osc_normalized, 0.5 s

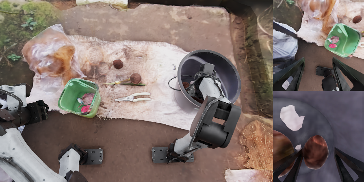R 289 -394 38, 2 -35 -94, -39 -87 31, 78. L 173 331 266, 44 9 -89, 21 -98 1, 73. Camera 22 -28 850, 35 -3 -94, -2 -100 2

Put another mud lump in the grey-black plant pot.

[-0.184, 0.338, 0.344, 0.534, 0.200, -0.042, -0.62, 0.000, 0.000, 0.000, 0.000, 0.000, 0.000, -0.48]
